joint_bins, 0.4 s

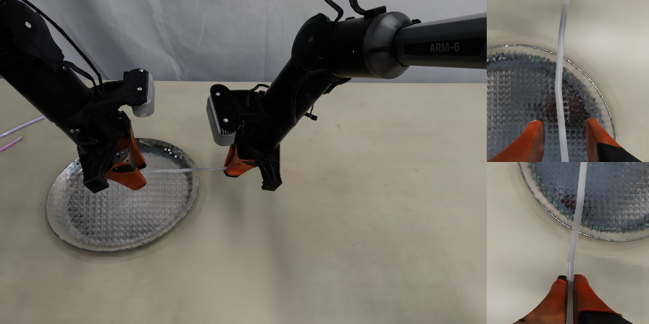R joints 26 116 -84 35 54 -94, 336 10 101, 0 49 -87, 96 23 13, 4. L joints -14 97 -65 -26 58 79, 310 148 119, 6 -36 -93, -98 -20 2, 27. Camera -18 -4 470, 71 -1 -71, 0 -100 1

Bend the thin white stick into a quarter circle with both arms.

145 148 92 113 133 176 0 146 102 133 123 139 134 71
